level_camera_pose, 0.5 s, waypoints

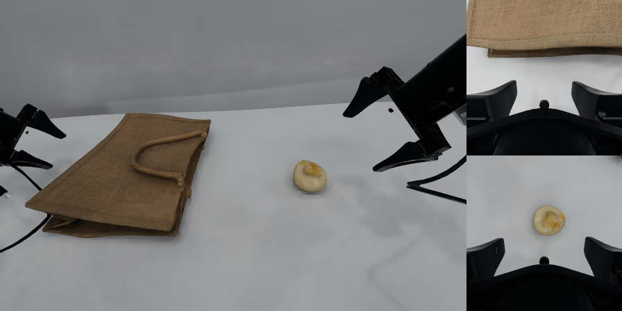R 206 231 315, -43 87 26, -16 -36 92, 100. L -438 312 431, 45 85 29, -1 33 -94, 77. Camera 393, -3 63 77, 100 5 0
R551558329457587526484464592100 L391578358545585529499533406077

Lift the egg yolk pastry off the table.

R550579342454588511526502597100 L391578358546584529501533405075
